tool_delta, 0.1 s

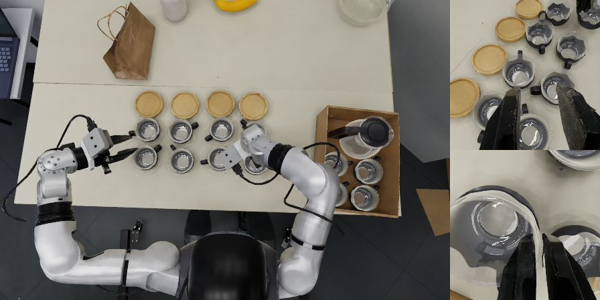R 62 828 145, 2 100 -2, -53 3 85, 4. L -243 684 139, 74 56 38, 47 -1 -88, 26. Camera 896, -1 98 18, 100 1 0

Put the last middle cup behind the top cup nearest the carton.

R502506504498500500496 L500500500500500500501
